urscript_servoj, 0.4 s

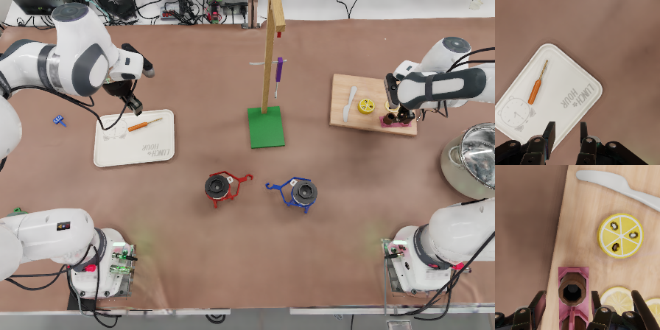R joints -6 5 7 -143 -1 149 -90, 471 -512 88, 0 1 -100, 100 4 0, 52. L joints 9 -24 -29 -141 -12 120 33, 393 379 265, 0 0 -100, -70 -71 0, 28. Camera -92 24 1045, 36 1 -93, 0 -100 -1
servoj([-0.1037, 0.0901, 0.1175, -2.5034, -0.0150, 2.6081, -1.5644]) # right
rq_move(98) # right
servoj([0.1516, -0.4127, -0.5032, -2.4657, -0.2098, 2.0994, 0.5767]) # left
rq_move(171) # left

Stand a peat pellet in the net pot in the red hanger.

servoj([-0.1001, 0.1390, 0.1129, -2.4936, -0.0328, 2.6439, -1.5368]) # right
rq_move(97) # right
servoj([0.1516, -0.4138, -0.5032, -2.4661, -0.2098, 2.0994, 0.5767]) # left
